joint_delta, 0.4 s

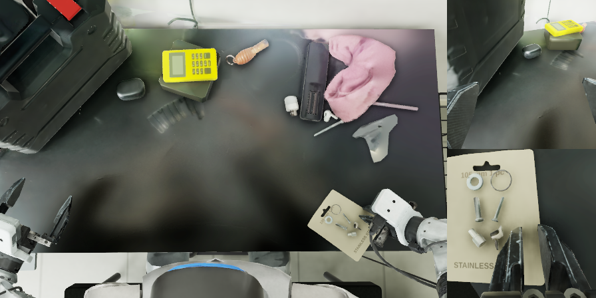R joints 32 -84 12 10 44 -18 51, 125 -298 13, 23 52 -82, 81 -58 -13, 12. L joints 18 20 75 -38 -20 47 -83, 161 290 153, 90 -35 -28, -35 -94 4, 82. Camera 148 -3 881, 12 -1 -99, 0 -100 1

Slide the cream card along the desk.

R555502483474519479465499
